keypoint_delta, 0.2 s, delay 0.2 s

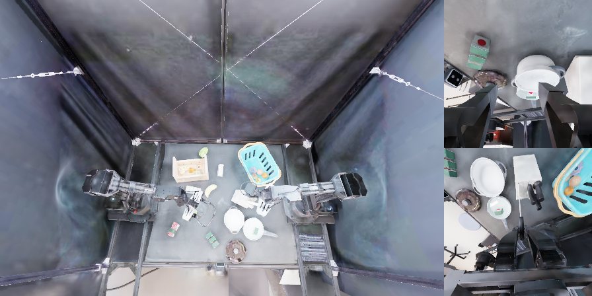R 226 1039 197, 1 100 0, 48 0 88, 11. L -83 1091 170, 51 82 -24, 42 0 91, 45. Camera 1258, 1 90 44, 100 -1 0

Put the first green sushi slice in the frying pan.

R501502500505500509495500490 L453482531501497497505498504
